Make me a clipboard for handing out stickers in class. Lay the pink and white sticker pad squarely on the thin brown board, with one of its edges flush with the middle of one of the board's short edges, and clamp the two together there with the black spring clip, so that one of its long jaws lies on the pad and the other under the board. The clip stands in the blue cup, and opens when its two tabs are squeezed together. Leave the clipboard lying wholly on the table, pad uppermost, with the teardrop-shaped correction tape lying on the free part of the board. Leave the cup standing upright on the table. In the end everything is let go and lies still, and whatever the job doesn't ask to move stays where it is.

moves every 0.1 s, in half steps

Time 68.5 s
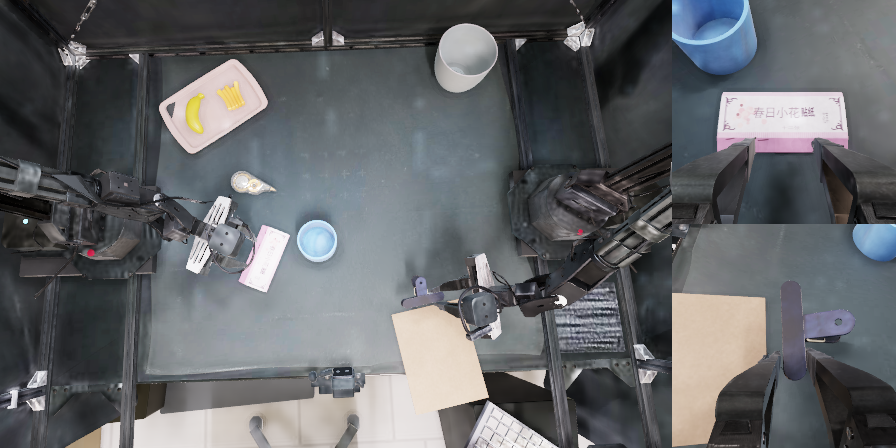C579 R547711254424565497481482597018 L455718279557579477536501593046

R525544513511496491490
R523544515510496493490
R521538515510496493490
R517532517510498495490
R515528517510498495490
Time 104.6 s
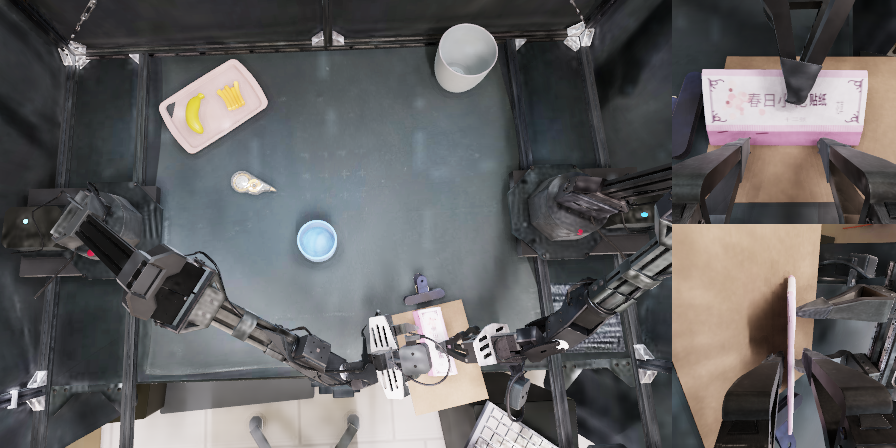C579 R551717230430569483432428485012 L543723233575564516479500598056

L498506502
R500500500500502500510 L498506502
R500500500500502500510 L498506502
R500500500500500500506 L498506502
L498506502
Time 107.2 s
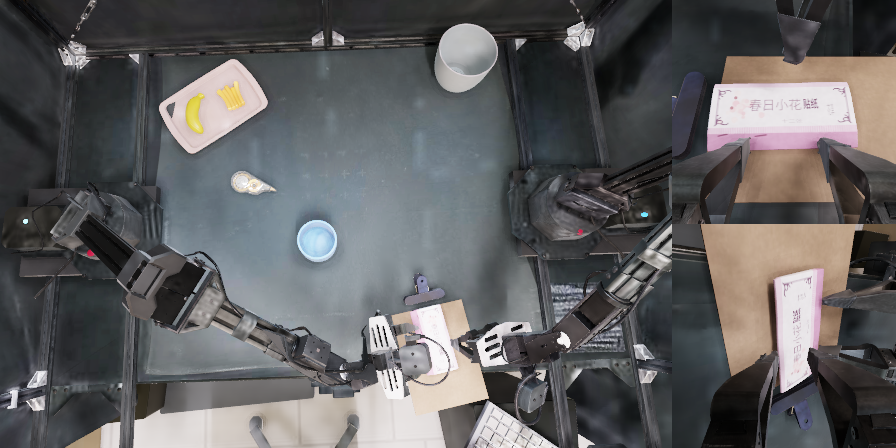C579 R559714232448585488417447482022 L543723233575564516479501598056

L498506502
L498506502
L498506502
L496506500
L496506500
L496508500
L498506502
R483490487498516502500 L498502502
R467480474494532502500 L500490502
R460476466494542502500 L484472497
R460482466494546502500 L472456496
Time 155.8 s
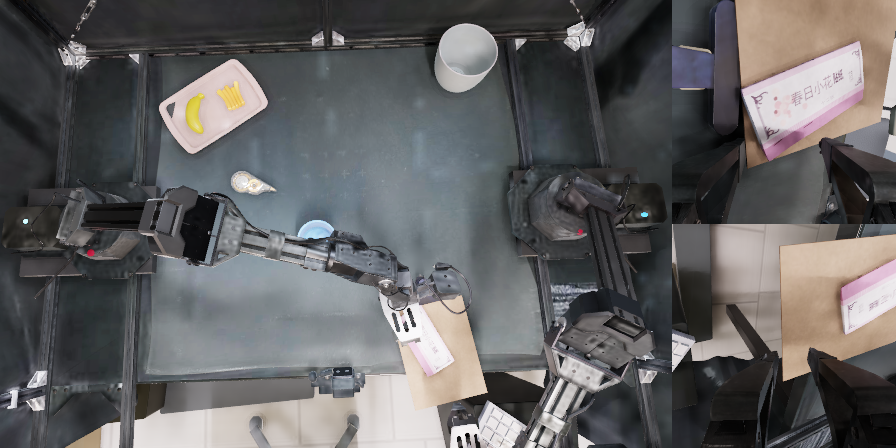C579 R557718200503587549479453586022 L533722241524588458480547586059

L502502504
L502500506
L502502506
L502500506
L502502506
L502502504
L502502504
L502500506
L500502504
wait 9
L498504502
hold
L500500500
L502500496
L502502494
L504500492
L504500492
L503502490
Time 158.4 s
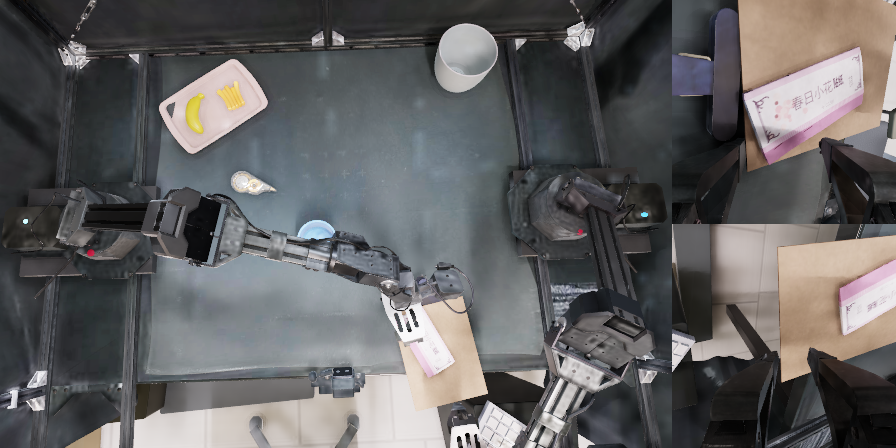C579 R557718200503587549479453586022 L534722241525587458479547586059

L501502490
L499502490
L497500490
L499500490
L499500490
L497500490
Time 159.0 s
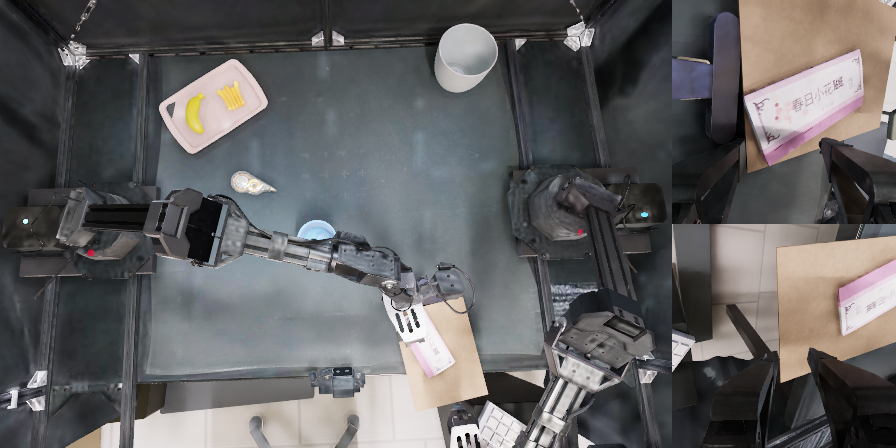C579 R557718200503587549479453586022 L535722241525587459479547586059

L495502490
L495502490
L495502490
L498500492
L496502492
L496502492
L497502490
L497500490
L497500490
L495502490
L495502490
L495500490
L495496490
L495498488
L495498486
L495498486
L495498488
L495498488
L495498488
L495498486
L495498488
L495496486
L495496486
L495498488
L495498488
L495496486
L495498488
L495496486
L495498488
L497498488
L495498486
L498496494
L500496498
L500494500
L500494500
L500492500
L500492502
L502490500
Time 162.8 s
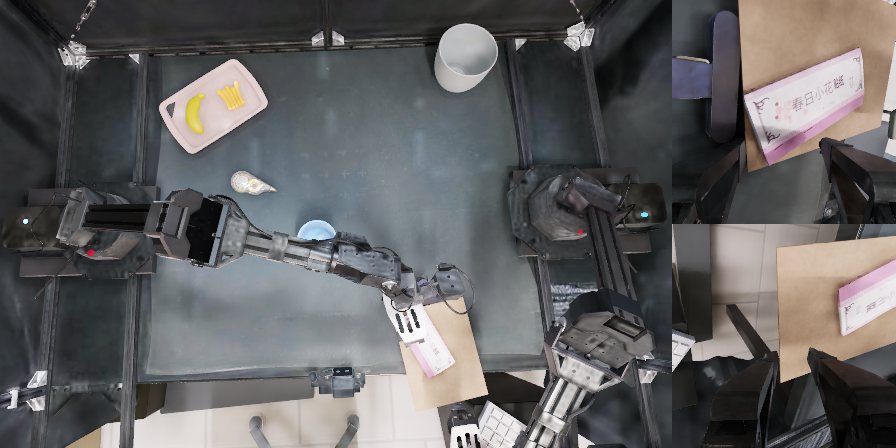C579 R557718200503587549479453586022 L535722241525588459479546586059

L502492498
L502492496
L502492494
L502492494
L503492490
L505490488
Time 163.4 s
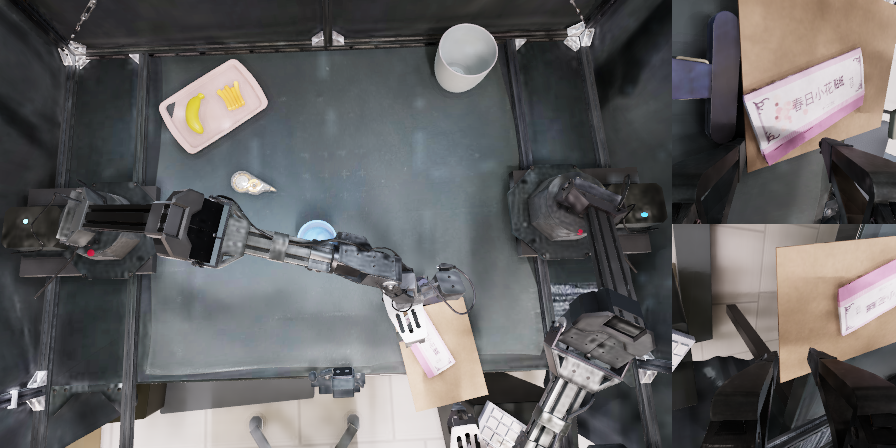C579 R557718200503587549479453586022 L535722241524588459479546586059

L505492488
L503492484
L501492486
L499492488
L499494488
L501492488
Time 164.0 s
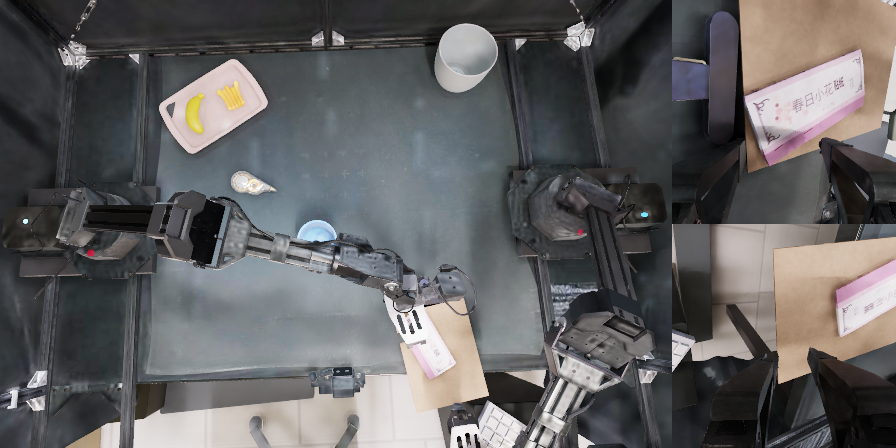C579 R557718200503587549479453586022 L535722240524588459479546586059

L501492488
L500492492
L500492496
L502492500
L504492504
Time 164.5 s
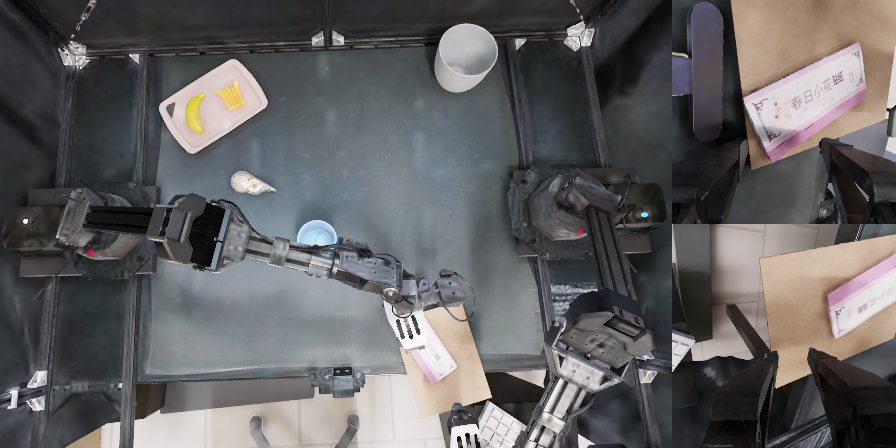C579 R557718200503587549479453586022 L535722238524588459480546587059

L506494508
L504494506
L506494506
L502496504
L504494504
L504494502
L502494502
L502496504
L502496502
L502494502
L504494504
L502494502
L502496504
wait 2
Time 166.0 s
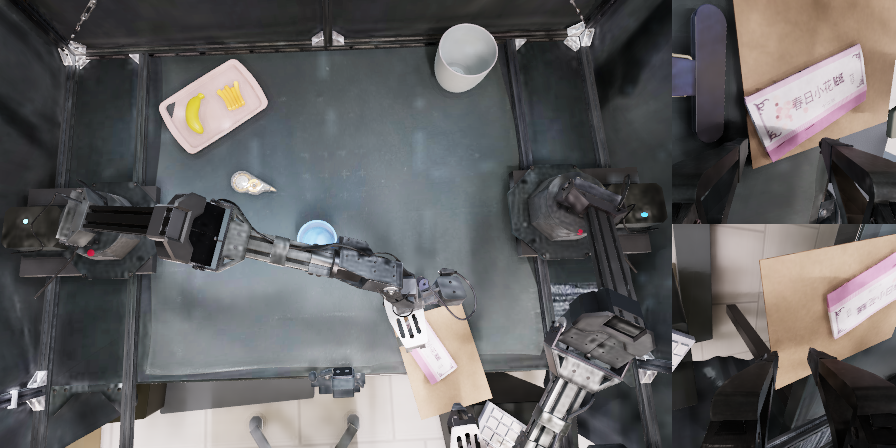C579 R557718200503587549479453586022 L535722239524588459480546586059

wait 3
L498498508
L497496514
L495480518
L493466518
L489456509510498499500
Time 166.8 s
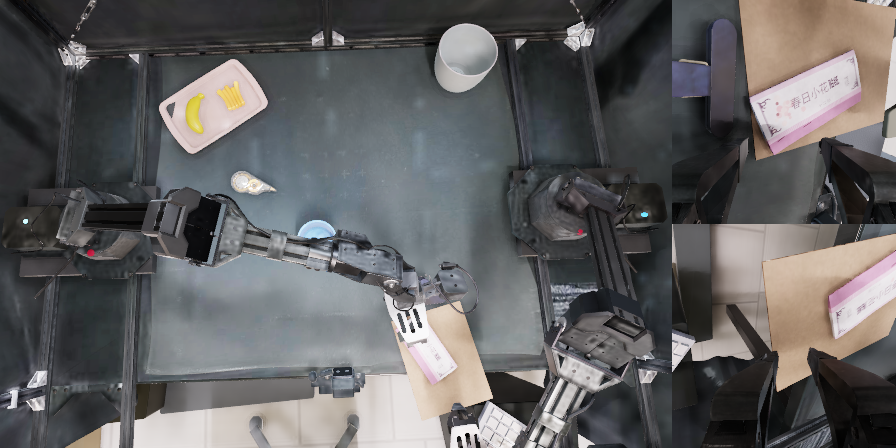C579 R557718200503587549479453586022 L535717241525588459480546586059

L488456505516494497500
L484476495528490496500
L479498485536488496500
L479514477540488492500
L481518477543490488500
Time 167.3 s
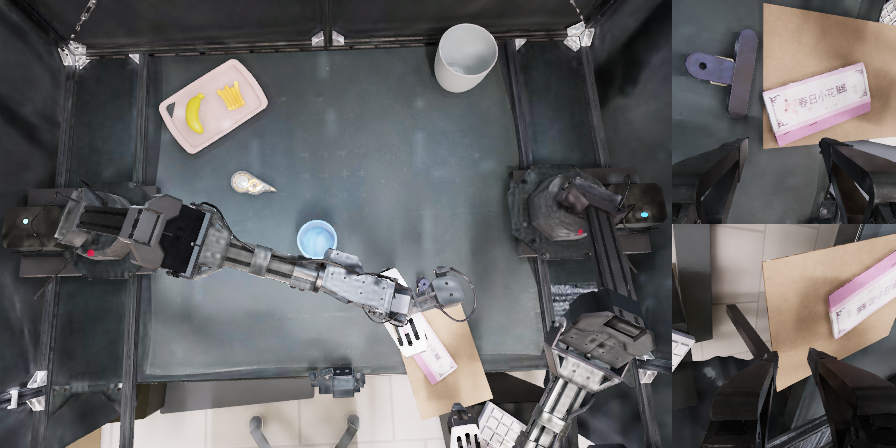C579 R557718200503587549479453586022 L534713243532593480471530591059

L491518479541492482500
L495514480539492478500
L499514474537494474500
L502510468538496472500
L505510452534500468500
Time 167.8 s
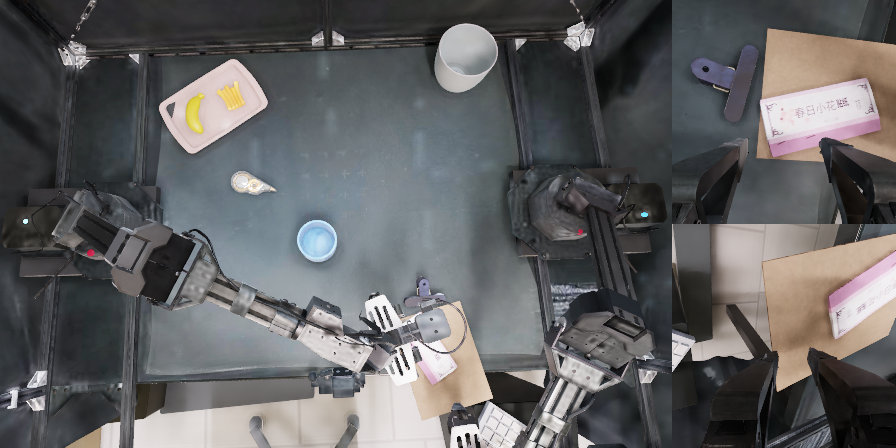C579 R557718200503587549479453586022 L535713238551585510465510593059

L503520446532504468500
L496534458525506481500
L492546464519508489500
L493548476514506493500
L493548478514506493500
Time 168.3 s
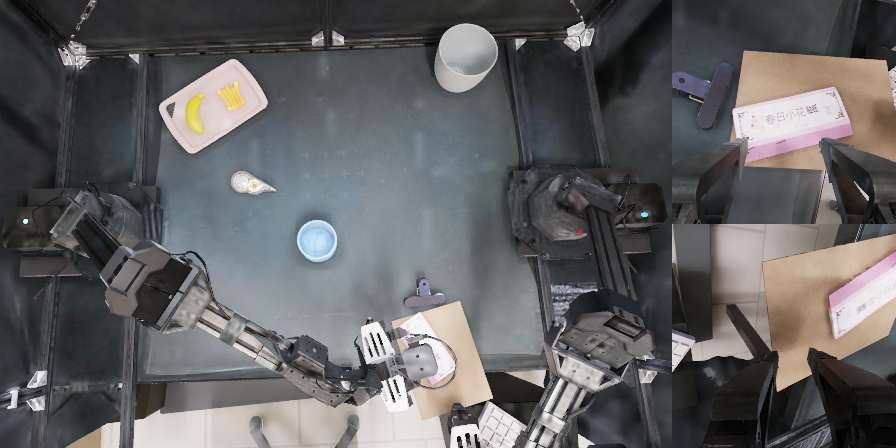C579 R557718200503587549479453586022 L537712231565574518468505595059

L491548477512506495500
L489546475512508497500
L487548475512506499500
L487546479512506499500
L489542479510506499500
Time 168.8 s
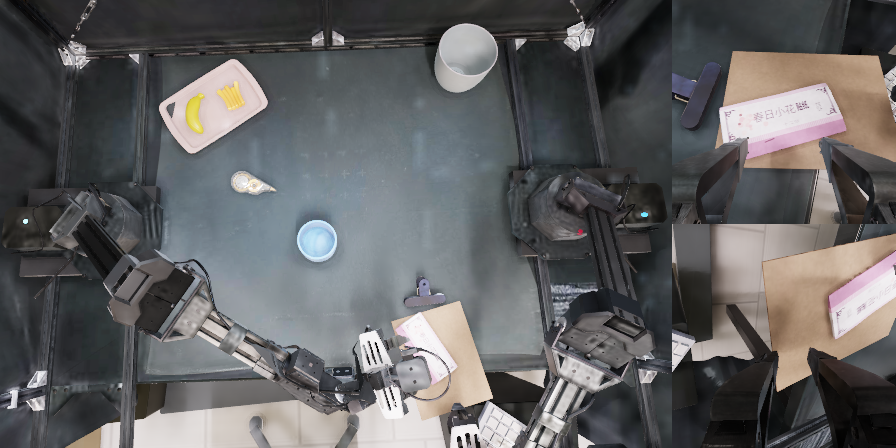C579 R557718200503587549479453586022 L537715227569569520470502596059

L489538479508506498500
L489536485508504500500
L488536493508502502500
L488536495508502504500
L488532493506502504500
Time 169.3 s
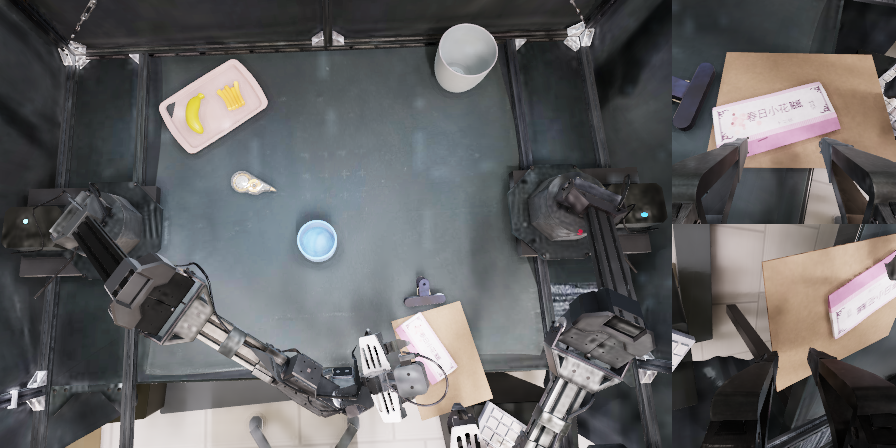C579 R557718200503587549479453586022 L537716226571568520471502596059

L488532495506502504500
L490524493
L492514496
L496510500
L498506502
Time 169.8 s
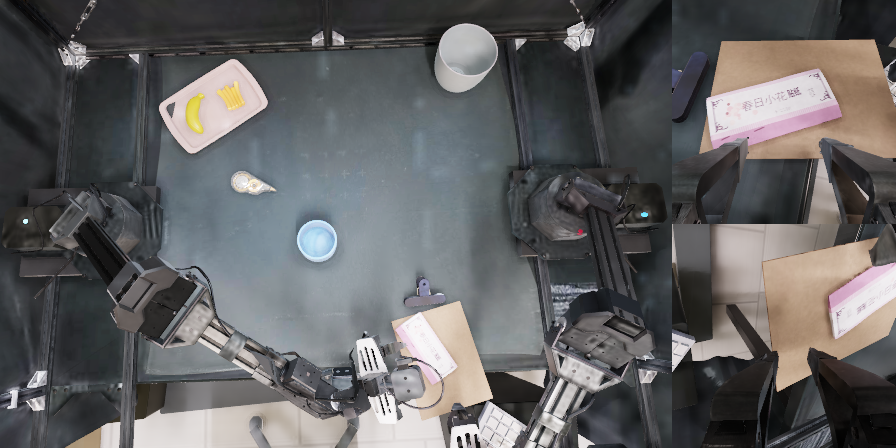C579 R557718200503587549479453586022 L536719225570568521473499596059

L500504502
hold
L500504502
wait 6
L502496500
L504502498
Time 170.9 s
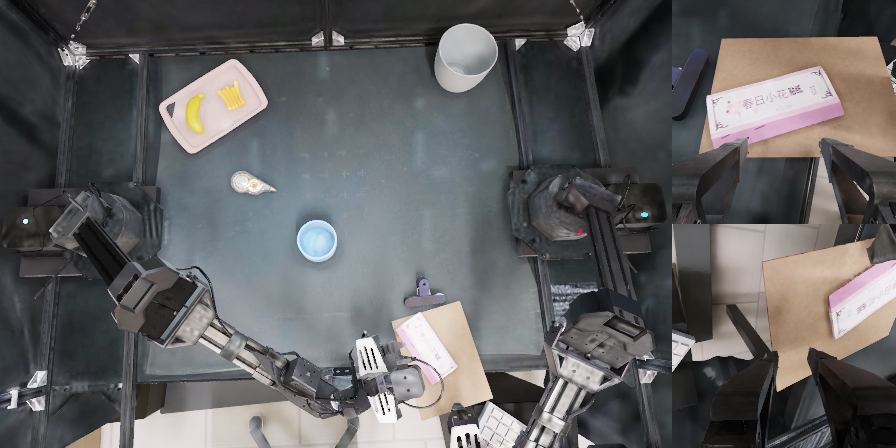C579 R557718200503587549479453586022 L536720225570569521472499596059

L506506496498502496500
L506512492
L507510490
L502516496
L502512496
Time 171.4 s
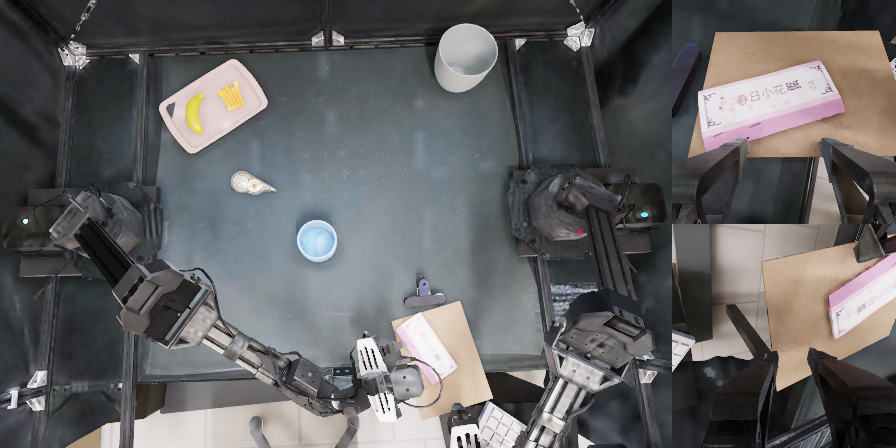C579 R557718200503587549479453586022 L536723224570568520473499596059

L502504496
L502502494
L502500494
L502502496
L500500498
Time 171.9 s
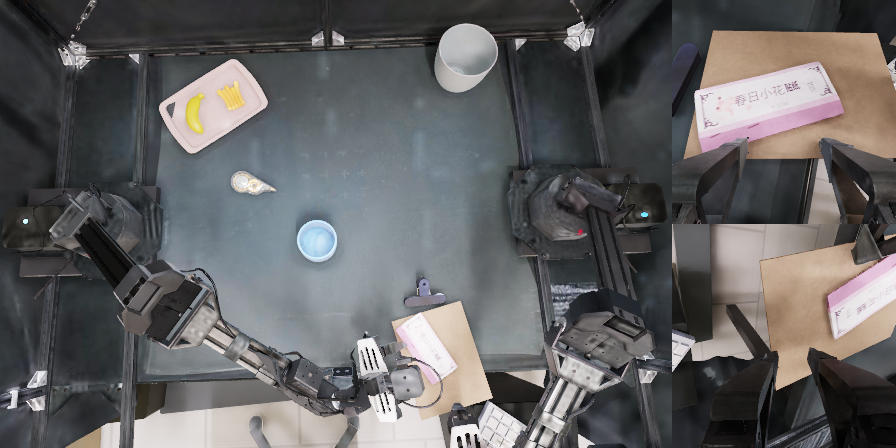C579 R557718200503587549479453586022 L537723224571568520473499596059

hold
L500506498
L500510498
L500510498
L498508500
L496508498
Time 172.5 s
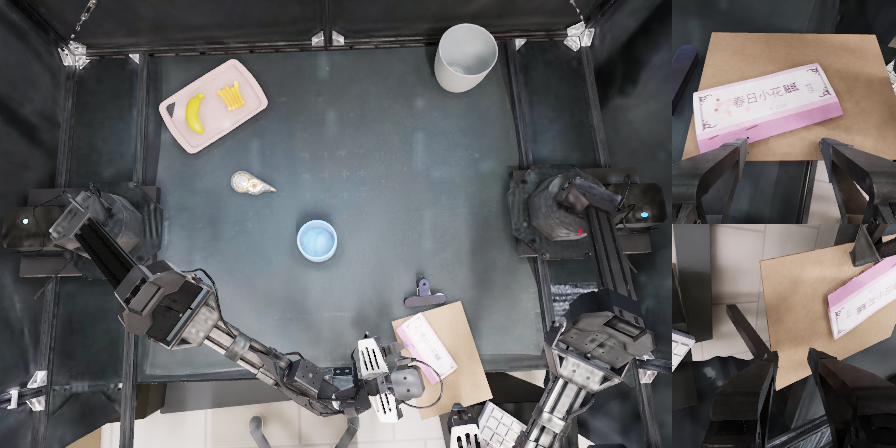C579 R557717200503587549479453586022 L537723224571567520473500596059

L496508500
L496508500
L496510500
L496510500
L496508500
L496510500
L496510500
L496508500
L496506500
L498506498
L496506500
L498506502
L496508500
L496506500
L498508502
L496508500
L498504500
L498504500
L498504500
L498506500
L498500500
L498494502498498502500
L498494502
L496494500
L500496502
L502496500
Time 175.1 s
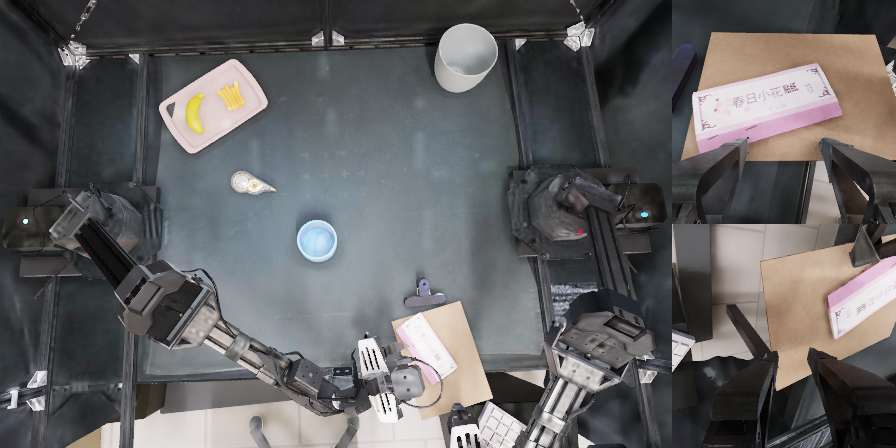C579 R557717200503587549479453586022 L537723224571567520473501596059

L506494504
L508492502
L510494503
L512496505
L514494509
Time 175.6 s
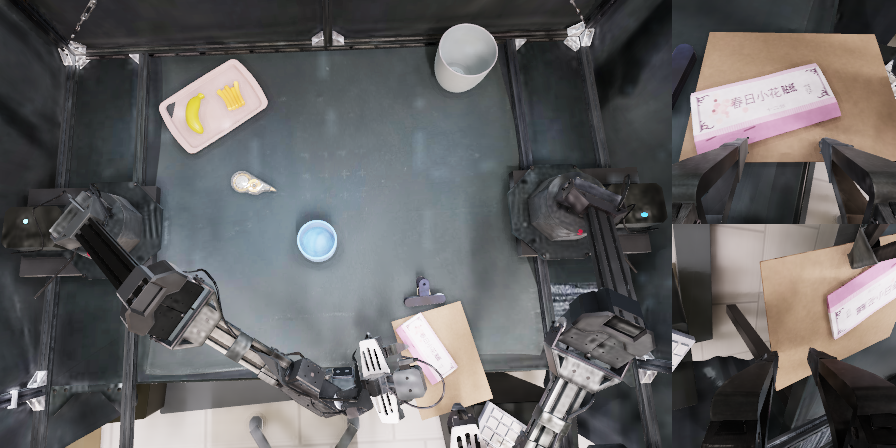C579 R557717200503587549479453586022 L538723223571568519473501596059

L514494509
L516496509
L517494511
L517494515
L517496517
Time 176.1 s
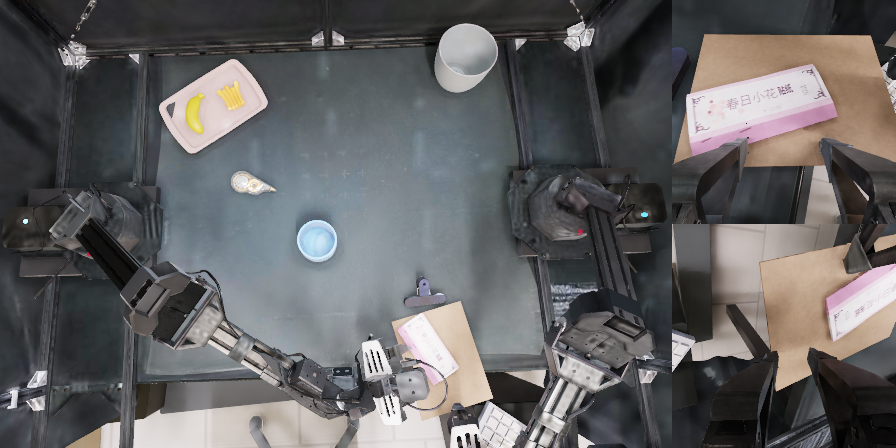C579 R557717200503587549479453586022 L539723223571568519474501597059

L519496519
L521494521
L521496521
L521494525
L521496525
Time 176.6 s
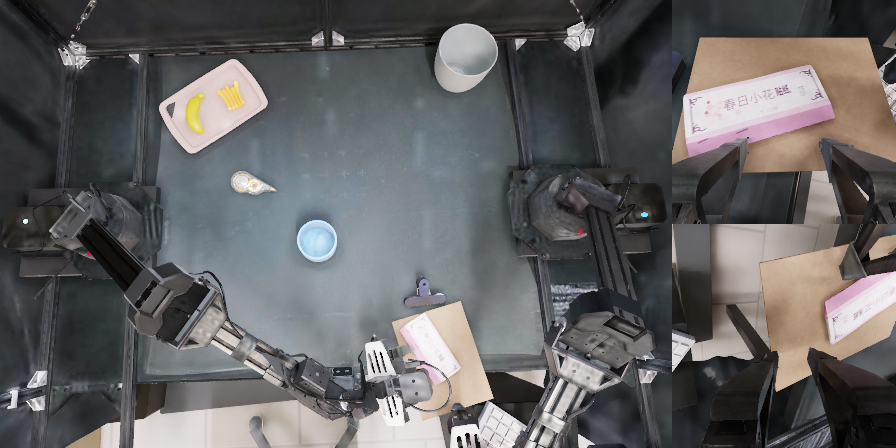C579 R557717200503587549479453586022 L540723222571568518475501597059

L521494527
L523494527
L522494529
L522496531
L524494531
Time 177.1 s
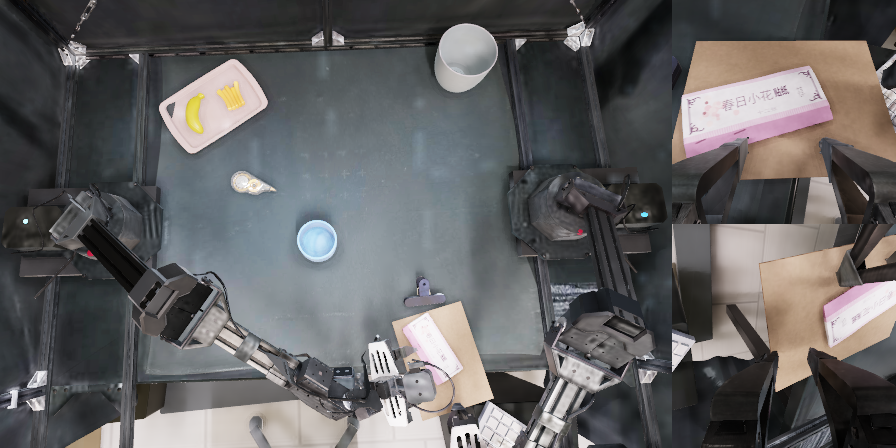C579 R557717200503587549479453586022 L542723222571568518475501597059

L520494531
L518494533498494498500
L516498533
L516496533500494498500
L512494531
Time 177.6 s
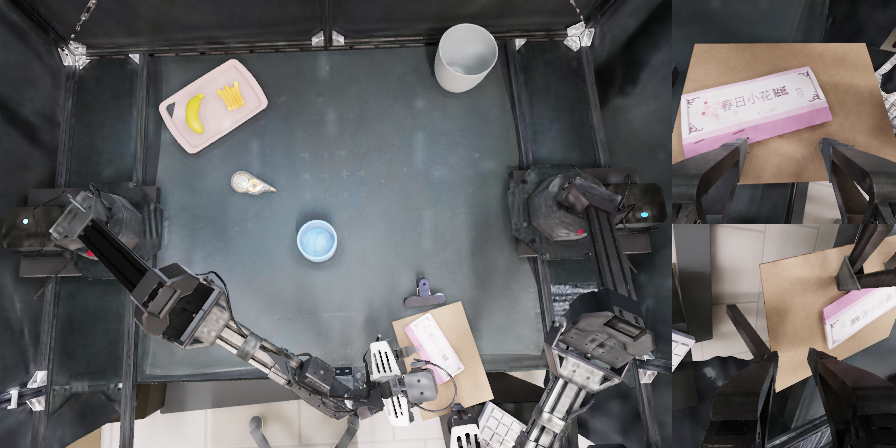C579 R557717200503587549479453586022 L543723222572568517475502597059

L512494531
L512496531
L510498529
L511496527
L511496525
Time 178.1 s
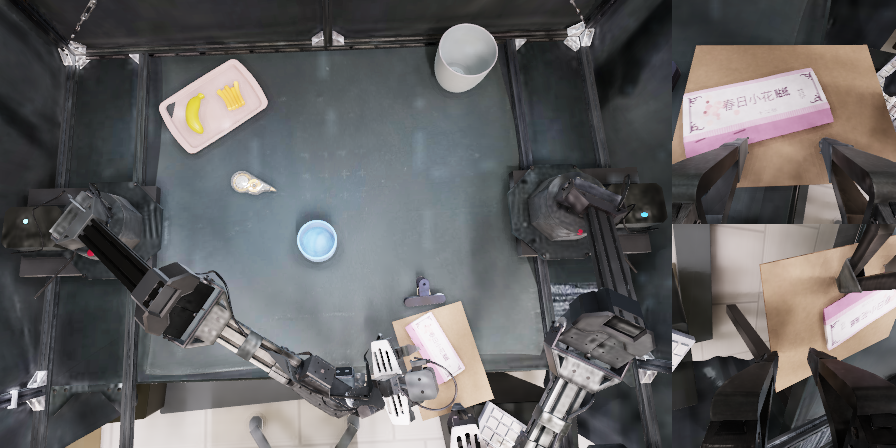C579 R557717200503587549479453586022 L543723223572567517475502597059

L511494525
L509492523
L507494516
L502496504
L498496496
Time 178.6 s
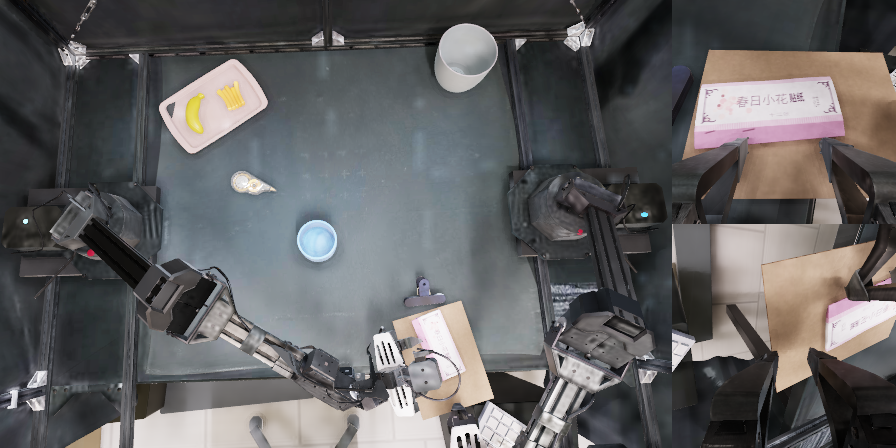C579 R557717200503587549479453586022 L545723226571567519473502596059

L498498494
L500494494
L498496494
L498498494
L496500494
L498498494
L498498494
hold
L498498494
L492492496
L482486493
L481486509
L483486517
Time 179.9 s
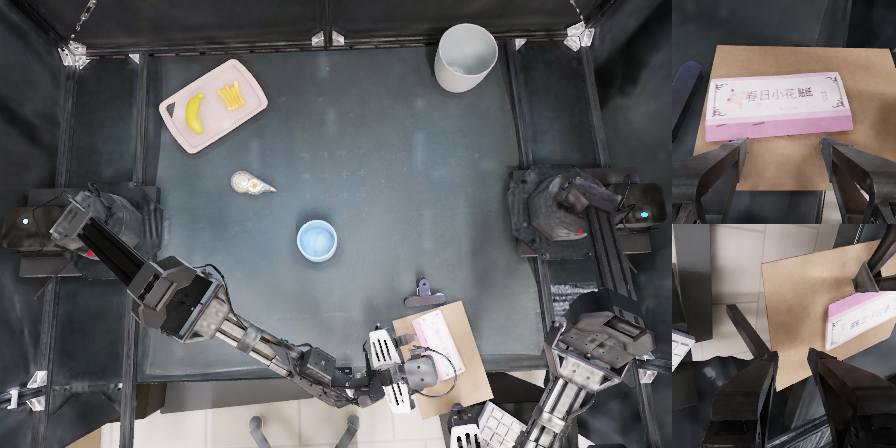C579 R557717200503587549479453586022 L542723228571568520472500596059

L487488525
L490486532
L494488528
L499492520
L501496514
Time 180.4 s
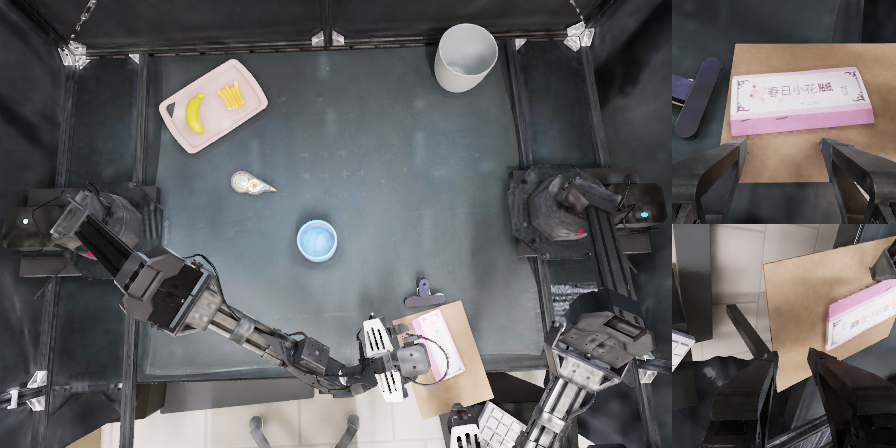C579 R557717200503587549479453586022 L540723233571568519473501596059

L503496510
L504496508
L505500510
L508496508
L509496511
L509500511
L511496511
L515496511
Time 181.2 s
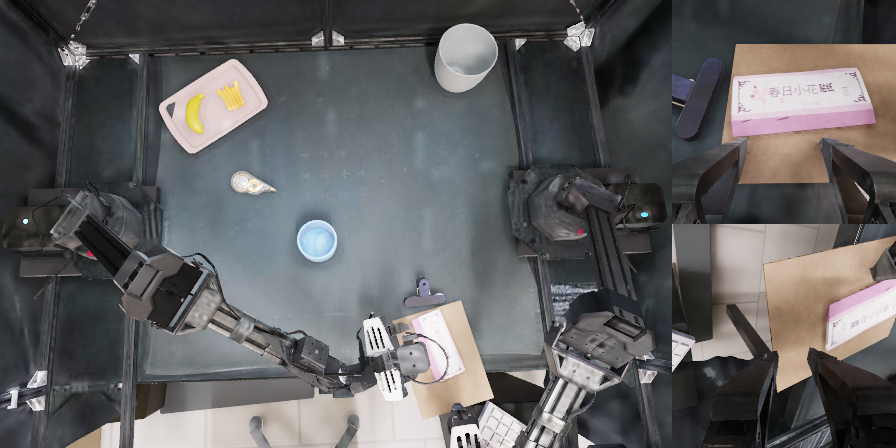C579 R557717200503587549479453586022 L540723233571568519473501596059

L515500511
L516498507
L512498499
L510498495
L510498495
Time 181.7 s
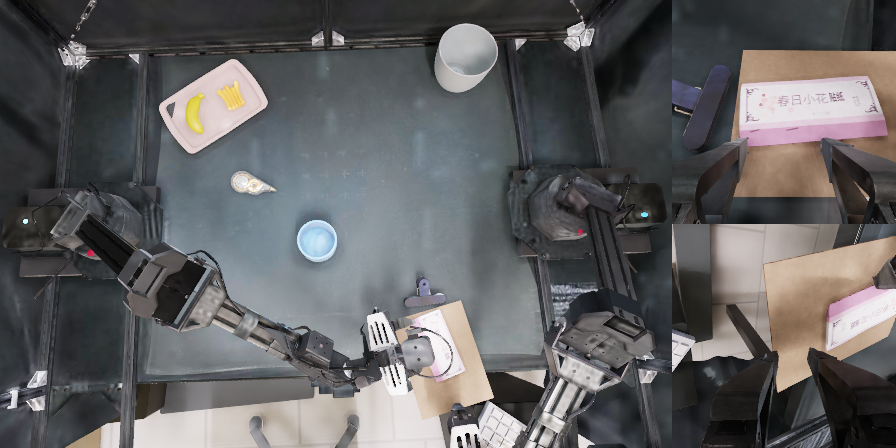C579 R557717200503587549479453586022 L542723236571568520472501596059

L512496497
L510498495
L508498494
L506500494
L506498494
L506496494
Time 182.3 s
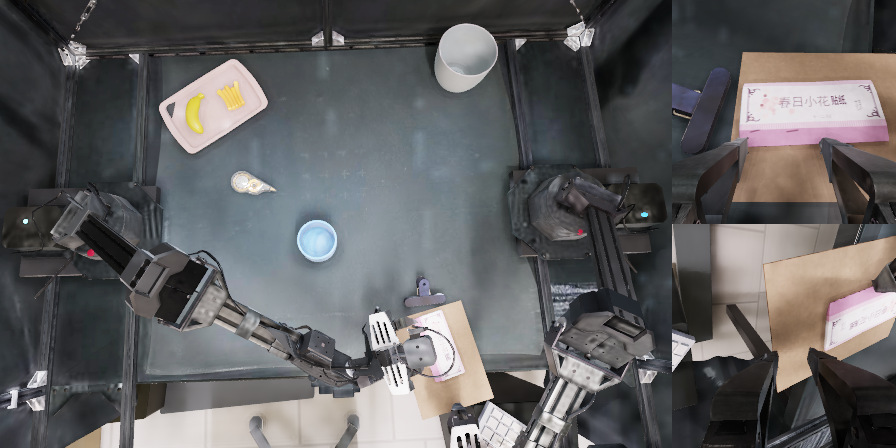C579 R557717200503587549479453586022 L542723236571568520472501596059

L504500494
L504498494
L502498494
L502496494
L500498494
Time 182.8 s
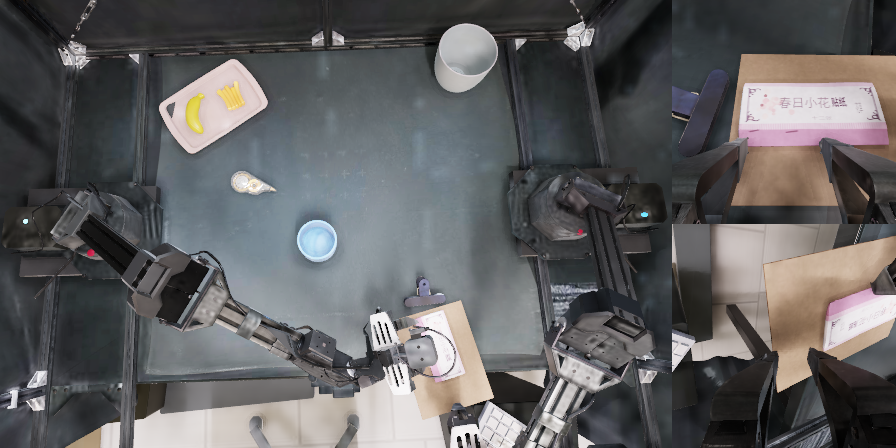C579 R557717200503587549479453586022 L543723236571568520472501596059

L500498496
L500498496
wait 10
R504506494500500496500 L490484495
R509514488502500492500 L480474497
R509522482503498490500 L478450505492494498493
R511530481505496490500 L482432507482488495494
R509522486502498494500 L489426513470482492491
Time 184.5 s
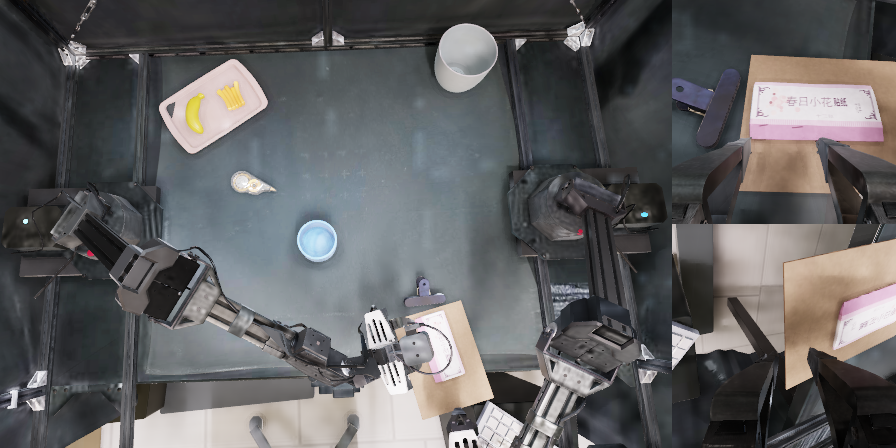C579 R558719198506587549477453585022 L540720236570568520470504595054

R508514494 L497432524464476492494
R504508496 L500444534462472492491
R504510498 L502452544464470492494
R504510500 L502456544464470494492
R504510498 L500460542464470494494
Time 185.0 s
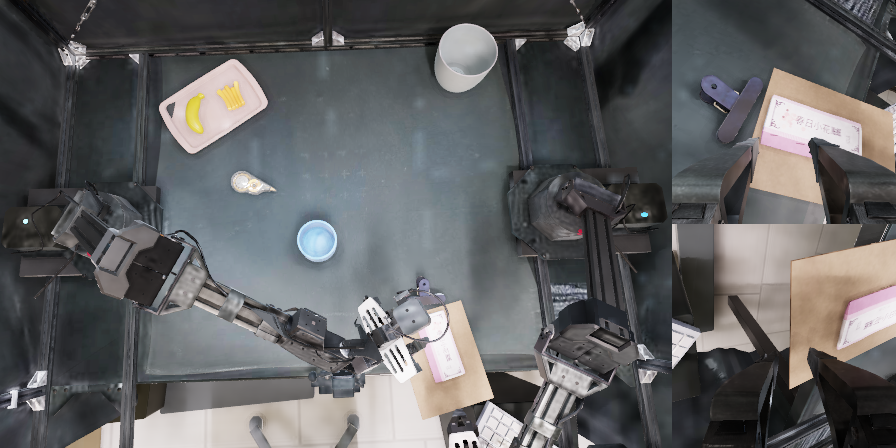C579 R559720197507587549476453585022 L540711241570570515451531581040

R502506500 L500464540464470494491
R504506498 L498466538464470494494
L498470538464472494492
L500472540464472494494
L498476542464470496491
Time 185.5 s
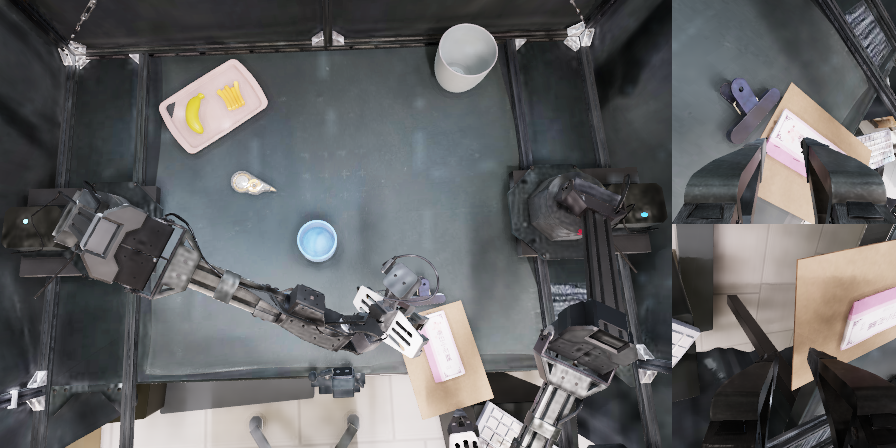C579 R559721197507586550476453585022 L539708248569571512437552558026

L498476540466470496494
L496480538466470496492
L496482538466470496494
L496488538466470496491
L496490538466468496494
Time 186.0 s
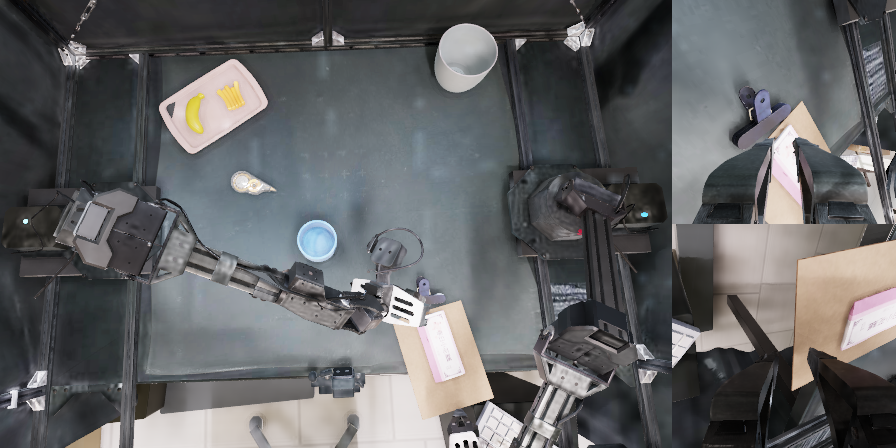C579 R559721197507586550476453585022 L539707254568573510428563530014

L496496540466468498494
L494496536468470498500
L494494530478480499500
L495498524486486499493
L497500516488488499493
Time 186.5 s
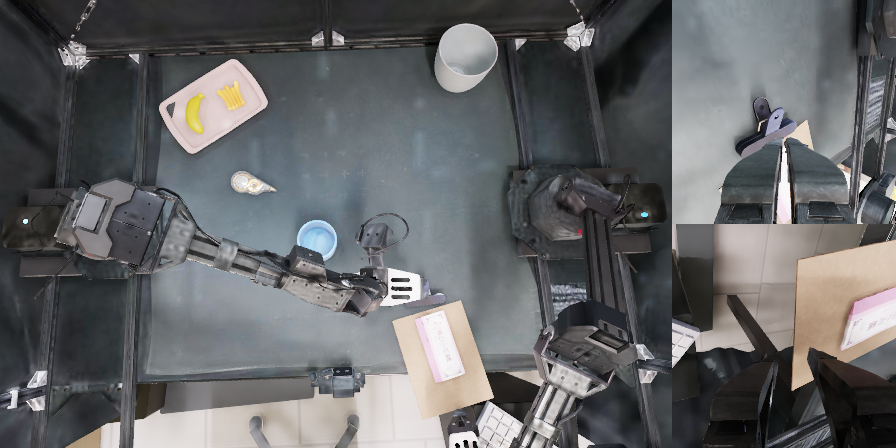C579 R559721197507586550476453585022 L538709259567574509425566504000

L495502516488488501500
L497502516488488501500
L495506520488488501500
L495512518490488501500
L495506516492490502500
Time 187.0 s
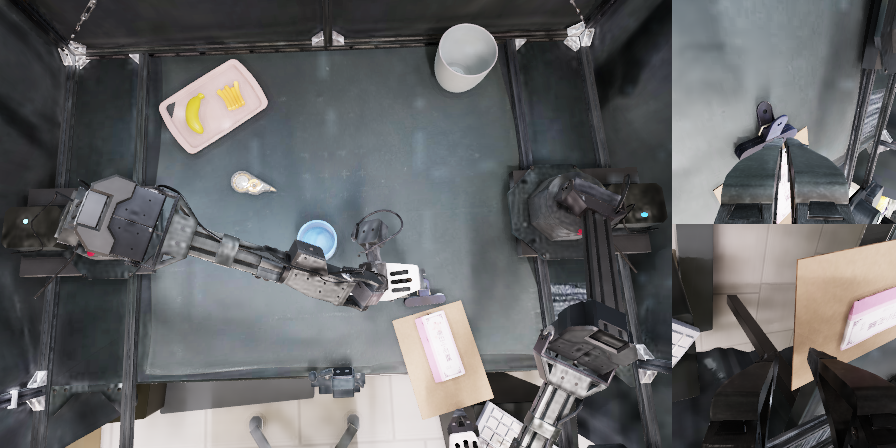C579 R559721197507586550476453585022 L538710261566575508426566492000

L495508514496494502500
L496504508
L496506508
L496504508
L496506508
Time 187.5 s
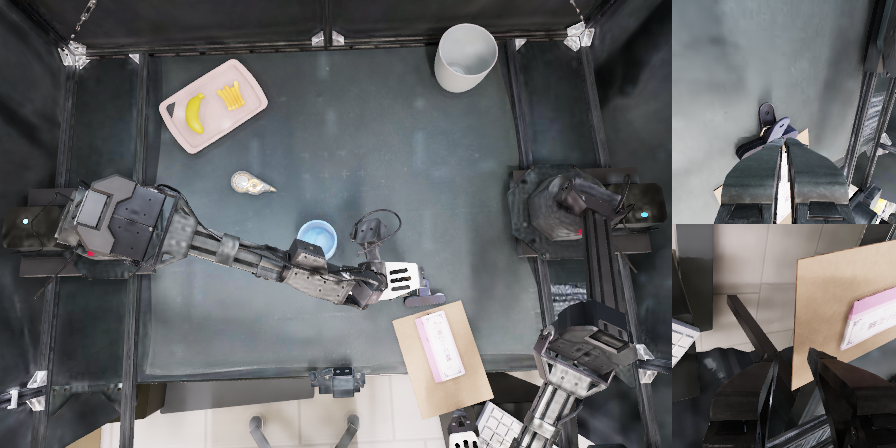C579 R559721197507586550476453585022 L538711261565575508425566490000

L498502508
L500498506
hold
hold
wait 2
R500506506 L526506501
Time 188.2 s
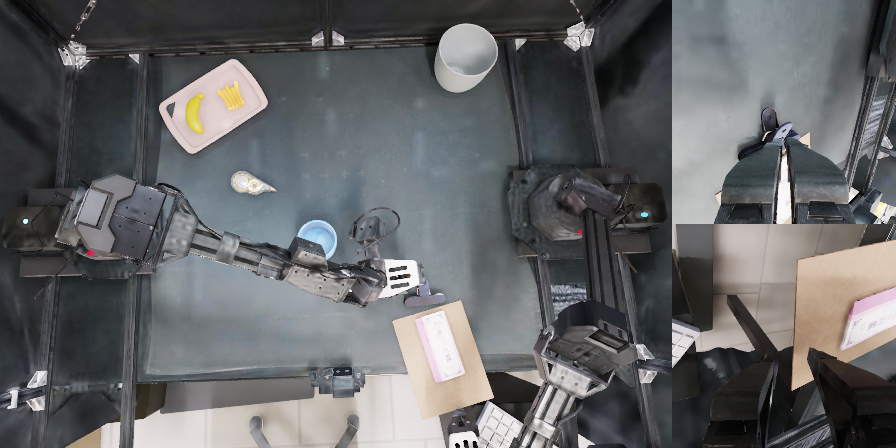C579 R559721197507586550476453585022 L538711262565576508425565489000

R499514510 L548512505500504500500
R501512512 L550516507
R502504508 L532522508
R499504510 L520520503
R497502510 L512518499
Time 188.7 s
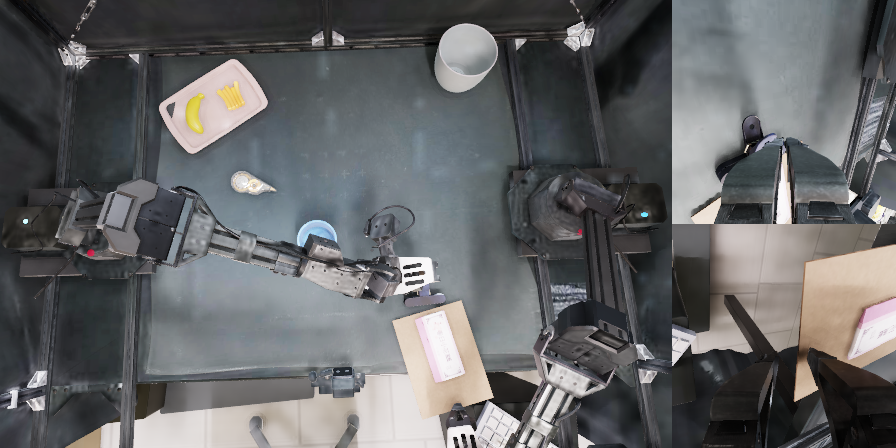C579 R560726198507586551475452584022 L544713264565576507425565490000

R497500512 L508520498
R500496506 L506518500
R498494504 L506522500
R498492502 L506524500
R498494502 L504530504
